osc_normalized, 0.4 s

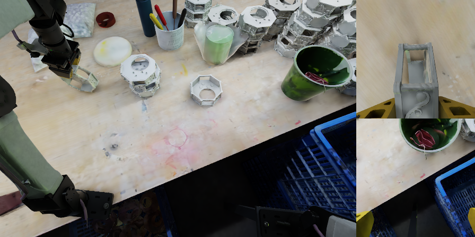R 269 -359 310, 45 0 -89, -2 -100 -1, 94. L 407 422 112, 0 25 -97, 100 -8 -2, 36. Camera 56 2 554, 40 7 -91, 9 -99 -3

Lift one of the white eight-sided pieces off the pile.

[0.000, 0.000, 0.000, 0.000, 0.000, 0.000, -1.00, 0.006, 0.004, 0.239, -0.001, -0.007, -0.003, 1.00]
